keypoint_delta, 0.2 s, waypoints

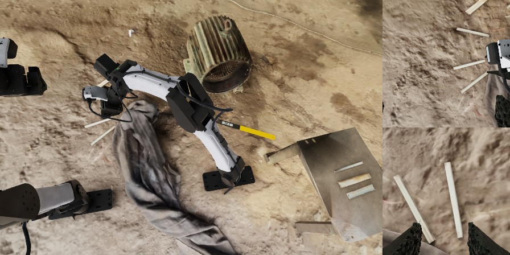R -269 695 377, -55 80 -23, -26 10 96, 42. L -391 458 310, -9 89 45, 99 1 17, 94. Camera 778, 9 90 42, 100 -10 0

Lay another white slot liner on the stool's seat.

R475534500504499491488493495 L500500500
